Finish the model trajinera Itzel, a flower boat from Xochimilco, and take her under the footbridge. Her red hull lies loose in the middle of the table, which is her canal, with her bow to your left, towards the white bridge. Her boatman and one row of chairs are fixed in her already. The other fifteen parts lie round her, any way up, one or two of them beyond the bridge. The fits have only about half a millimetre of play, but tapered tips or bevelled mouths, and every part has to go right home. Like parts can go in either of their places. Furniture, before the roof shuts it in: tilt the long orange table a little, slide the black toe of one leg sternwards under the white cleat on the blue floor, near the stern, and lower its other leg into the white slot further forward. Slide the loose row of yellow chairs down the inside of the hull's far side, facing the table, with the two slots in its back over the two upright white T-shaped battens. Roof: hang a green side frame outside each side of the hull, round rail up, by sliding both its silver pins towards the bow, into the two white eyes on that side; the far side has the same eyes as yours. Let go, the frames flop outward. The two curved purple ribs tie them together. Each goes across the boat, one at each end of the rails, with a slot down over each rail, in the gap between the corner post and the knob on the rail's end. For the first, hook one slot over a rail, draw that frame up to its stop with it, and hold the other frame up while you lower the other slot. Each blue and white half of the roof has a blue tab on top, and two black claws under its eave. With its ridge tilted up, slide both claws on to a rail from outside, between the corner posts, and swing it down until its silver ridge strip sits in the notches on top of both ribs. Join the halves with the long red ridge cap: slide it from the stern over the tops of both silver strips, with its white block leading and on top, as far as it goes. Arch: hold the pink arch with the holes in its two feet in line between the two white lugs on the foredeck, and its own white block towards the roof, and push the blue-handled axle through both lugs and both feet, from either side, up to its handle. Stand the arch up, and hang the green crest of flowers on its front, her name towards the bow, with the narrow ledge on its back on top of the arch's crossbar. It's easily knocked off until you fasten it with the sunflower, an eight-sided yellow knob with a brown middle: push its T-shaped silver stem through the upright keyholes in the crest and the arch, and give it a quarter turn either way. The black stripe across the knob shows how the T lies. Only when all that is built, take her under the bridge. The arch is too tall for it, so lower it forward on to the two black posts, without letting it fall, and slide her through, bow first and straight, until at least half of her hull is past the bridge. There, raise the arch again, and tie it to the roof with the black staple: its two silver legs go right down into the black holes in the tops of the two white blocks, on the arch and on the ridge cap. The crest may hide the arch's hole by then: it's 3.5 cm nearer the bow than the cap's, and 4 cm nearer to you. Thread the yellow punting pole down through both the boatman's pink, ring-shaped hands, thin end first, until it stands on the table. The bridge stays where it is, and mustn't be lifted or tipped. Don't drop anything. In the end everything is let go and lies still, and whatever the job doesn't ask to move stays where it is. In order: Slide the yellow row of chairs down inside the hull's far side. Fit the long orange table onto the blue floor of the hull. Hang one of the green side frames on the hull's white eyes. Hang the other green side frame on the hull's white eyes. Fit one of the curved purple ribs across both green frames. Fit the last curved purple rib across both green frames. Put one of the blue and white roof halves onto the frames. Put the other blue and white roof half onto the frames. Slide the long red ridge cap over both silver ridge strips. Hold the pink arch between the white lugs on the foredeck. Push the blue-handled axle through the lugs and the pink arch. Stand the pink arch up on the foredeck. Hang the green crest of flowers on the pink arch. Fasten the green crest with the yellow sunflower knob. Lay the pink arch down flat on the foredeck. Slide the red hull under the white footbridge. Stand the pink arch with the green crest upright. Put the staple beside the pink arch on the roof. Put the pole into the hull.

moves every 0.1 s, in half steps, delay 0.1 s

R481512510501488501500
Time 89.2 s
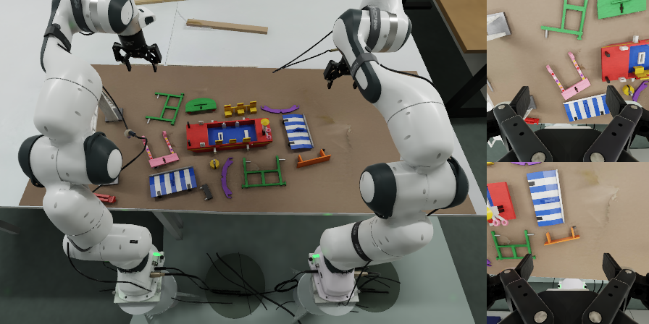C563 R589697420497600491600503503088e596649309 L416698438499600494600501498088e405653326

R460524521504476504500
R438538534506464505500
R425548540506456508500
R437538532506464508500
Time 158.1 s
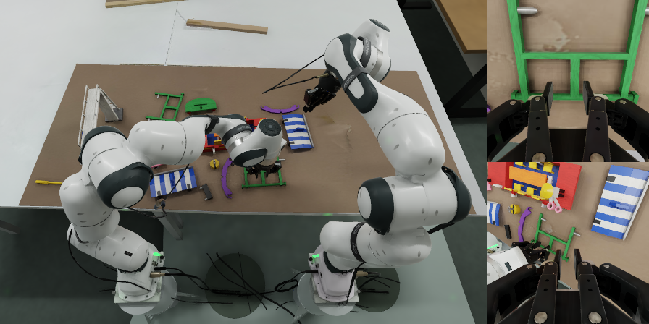C563 R562715411462592487585540535019e593647300 L525774372499600500600501508039e428657324

L514512502
L514508502
L513504503
L513504503
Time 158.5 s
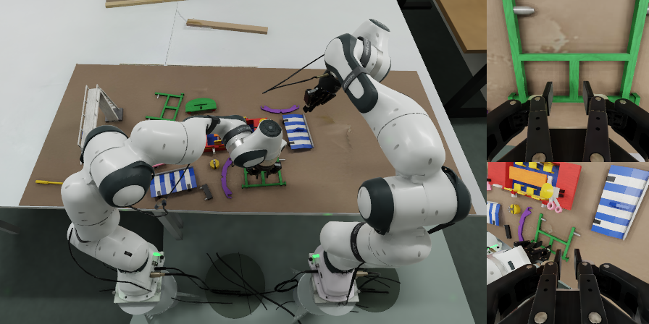C563 R562715411462592487585540535019e593647300 L525775372499600500600501507039e429657325

L513504503
L511504502
L511502502
L507502501
L504500501
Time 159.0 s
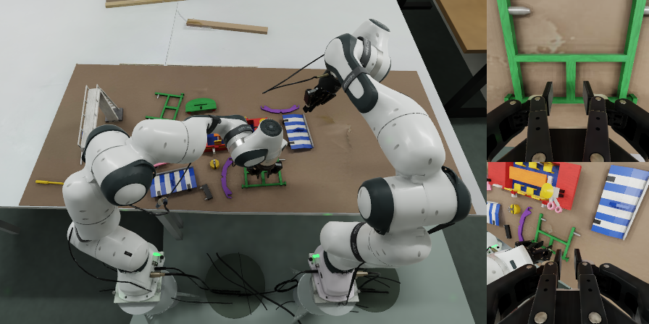C563 R562715411462592487585540535019e593647300 L527776372500600499600500508039e429658326

hold
hold
L497498497
L497498497
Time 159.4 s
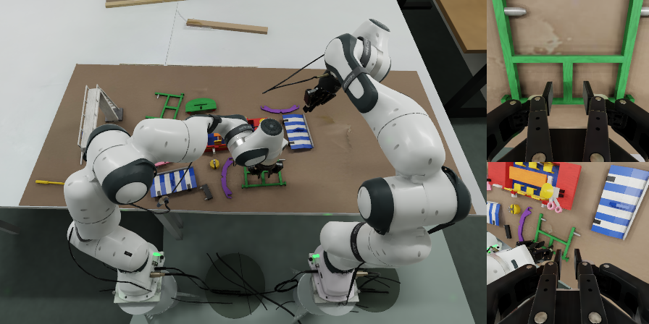C563 R562715411462592487585540535019e593647300 L527776372500600498600500507039e429658327

L497498497
L496498499
L496498499
L496498499
L496498499
L496508499
L496516499
L496524499
L496524499
L499528499
L500528500
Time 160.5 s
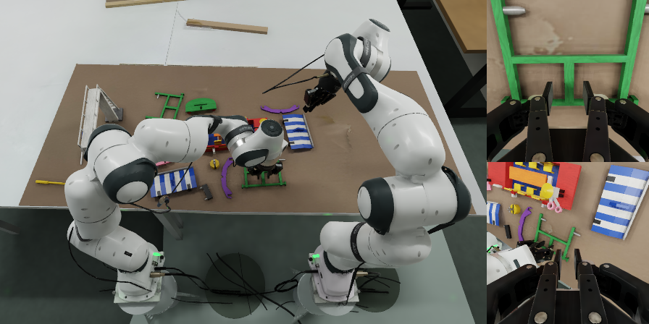C563 R562715411462592487585540535019e593647300 L527777372499600498600501506039e430659328

L500528500
L503526500
L503524500
L503520500
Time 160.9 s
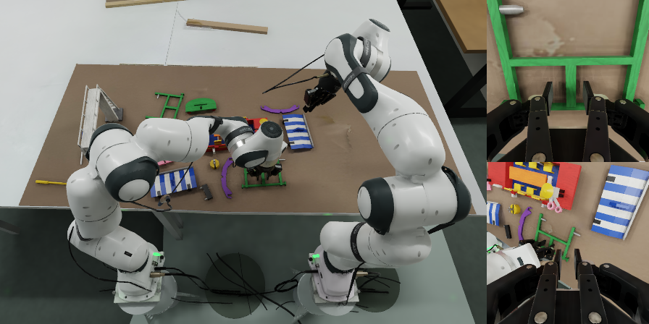C563 R562714411462592487585540535019e593647300 L526780372499600498600502506039e430659329

L503516500
L504512501
L504510501
L504510501
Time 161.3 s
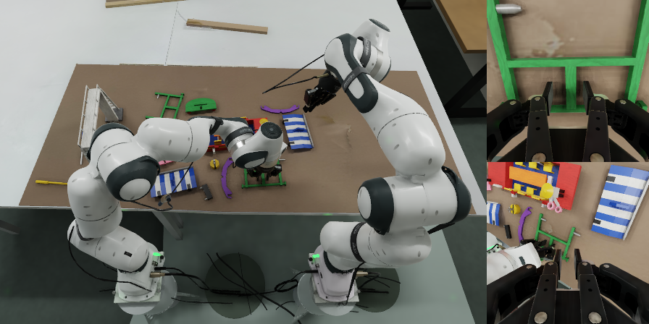C563 R562714411462592487585540535019e593647300 L527781372499600498600501505039e431660329

L503508500
L500506500
hold
hold
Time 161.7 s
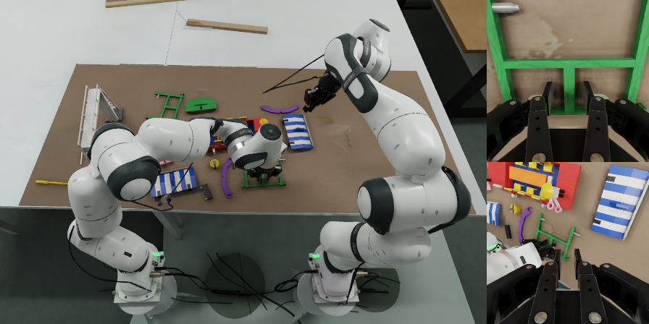C563 R562714411462592487585540535019e593647300 L527782372500600498600500507039e431660329

hold
L500498500500500500462
L500498500500500500462
L500498500500500500462
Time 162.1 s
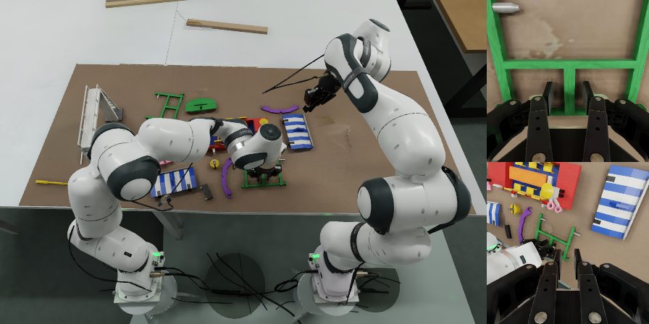C563 R562714411462592487585540535019e593647300 L527782372500600498600500507031e431660329

L499500499500500500476
L499500499499500501488
L499500499499500501488
L499500499499500501488
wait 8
R521494492 L499488499
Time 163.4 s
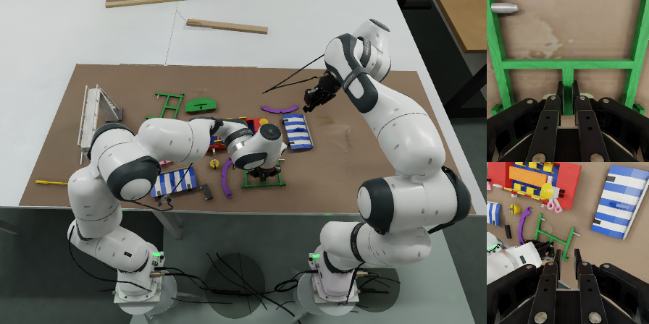C563 R562714411462592487585540535019e593647300 L527782372500600499600500507012e431660329

R540488485503500497500 L500474500
R564480476502500494500 L501446499499506504490
R583474467505498491500 L504420498499512507490
R586472464506496490500 L507408498500514506490
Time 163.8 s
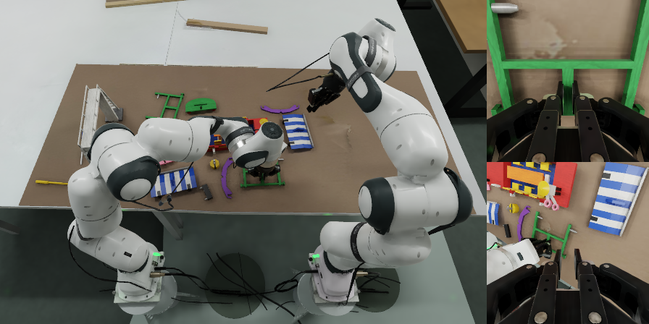C563 R567713410462592487586540533019e594647299 L526780372496600498600504507012e431660329

R590472459506496490500 L507398495498522509490
R591472458508494488500 L505396494497526513490
R591476458508494488500 L505398494495530514490
R592476456508494488500 L510400495495532514490
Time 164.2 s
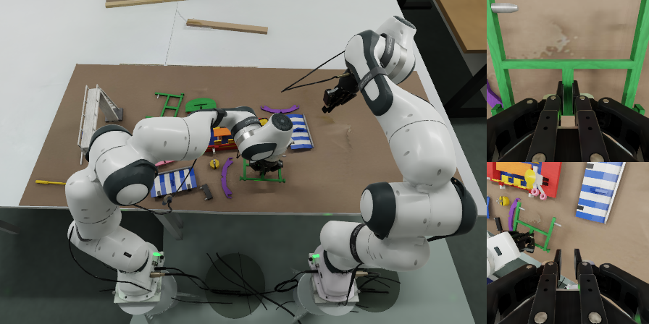C563 R579709406466593489587536533019e594647295 L525767372488599498599512498012e431658326

R594476455505494488500 L510402498495534517490
R594478455505494488500 L509408502497534519490
R594476455505494488500 L512410505497534519490
R594474457506494490500 L516416506495534517490
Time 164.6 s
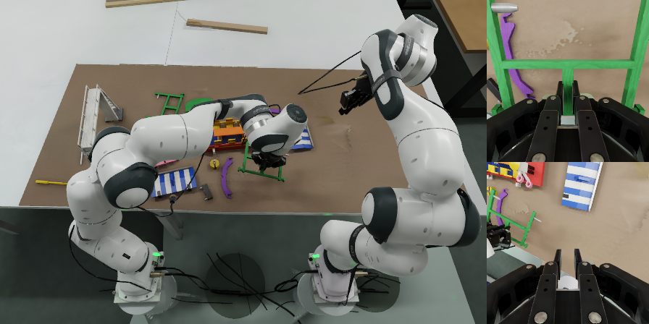C563 R593705401471595490589531534019e594647291 L524753371477597499596523484012e433659325

R591474458506494490500 L519422506495534517490
R591472458506494490500 L519420509493536520490
R591472458505494488500 L519414509491538522490
R576476463505494488500 L520428510493534517490
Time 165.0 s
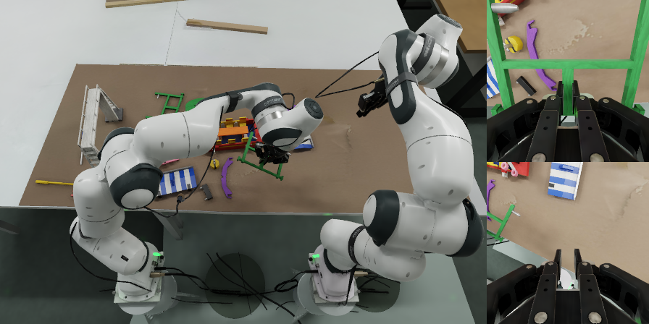C563 R604702397474596492590527534019e594647288 L523742371467594502590533472012e436660326

R569478467505494491500 L522424517491536519490
R565480469505494491500 L517420523491540522490
R547486474504494493500 L513416533490544526490
R530492481502494494500 L514418539489546528490
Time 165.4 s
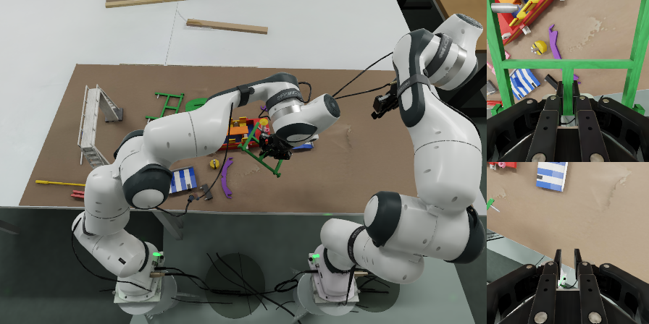C563 R616698393478597493591523534019e594648286 L522728373453588509577545455012e444666327

R515496486501492496500 L511428547488546529490
R508498488503492497500 L509436553488544529490
R506498490503492497500 L505446561488544529490
R508498491503494497500 L501452565488544529490
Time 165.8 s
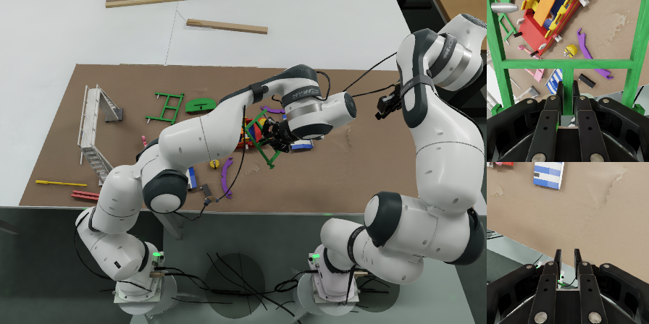C563 R618697392479598493591522535019e594648286 L521716379441579519556557440012e454674327

R505498491 L496458571488544529490
R504500493 L492460576486546531490
R500502494 L485466583486546531490
R498504496 L483468589488546532490
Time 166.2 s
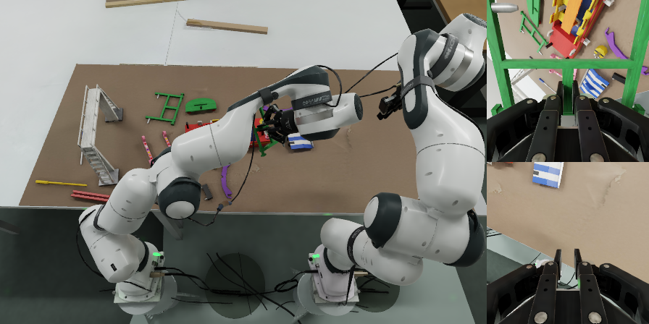C563 R619697391480598494591521537019e594648285 L519709389434568530532562429012e461680325

R499506499 L479474596489546533490
R499506499 L479480602491548532490
R500506500 L484488579493540526490
L477490581493538526490
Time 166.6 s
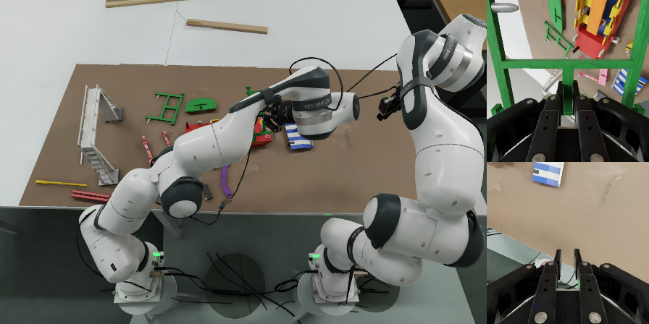C563 R619697391480598494591521537019e594648285 L516706402430560540509563423012e461681327

L471486587493540529490
L474484578494538524490
L468488584495540527490
L466490587495544530490
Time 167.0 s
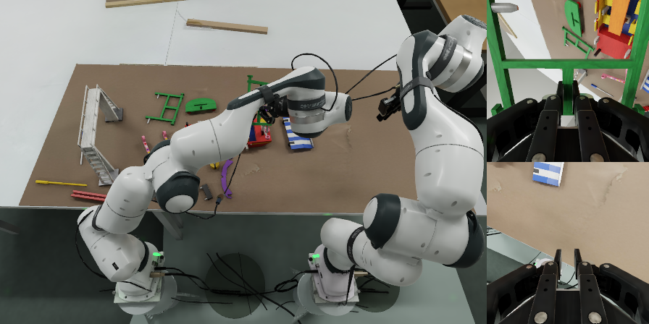C563 R619697390480598493591521537019e594648284 L513706413430553549492561421012e457678329

L469490574495538527490
L466494574495540530490
L467496580494544534490
L471496563495538530490
